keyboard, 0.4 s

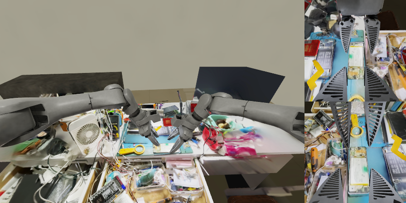R 103 614 472, -47 88 -1, -2 0 100, 84. L 23 578 479, 45 89 7, 6 5 -100, 50. Base. Camera 666, -1 54 84, 100 1 0

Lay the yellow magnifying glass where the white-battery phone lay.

R> d1 r15 s6 z8
